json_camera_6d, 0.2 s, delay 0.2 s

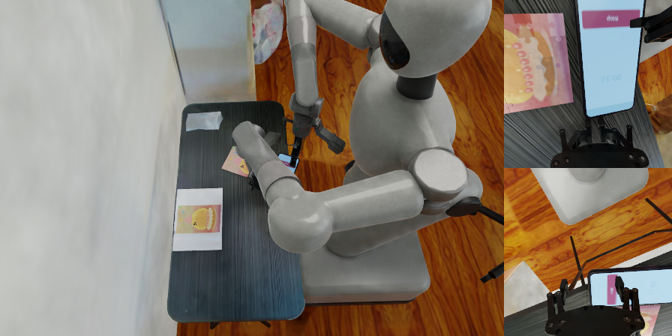R 155 -44 1253, 1 53 85, -37 79 -49, 70. L 46 80 1194, 21 58 79, 91 19 -38, 10. Camera 1068, 0 -53 -85
{"right": {"position": [0.155, -0.044, 1.253], "rotation": [0.927, 0.312, -0.205, -0.374, 0.789, -0.488], "gripper": 0.070}, "left": {"position": [0.046, 0.080, 1.194], "rotation": [0.363, -0.794, 0.487, 0.908, 0.185, -0.375], "gripper": 0.010}}

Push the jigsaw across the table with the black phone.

{"right": {"position": [0.155, 0.007, 1.222], "rotation": [0.929, 0.310, -0.203, -0.370, 0.789, -0.490], "gripper": 0.070}, "left": {"position": [0.044, 0.082, 1.193], "rotation": [0.366, -0.788, 0.496, 0.909, 0.188, -0.372], "gripper": 0.010}}
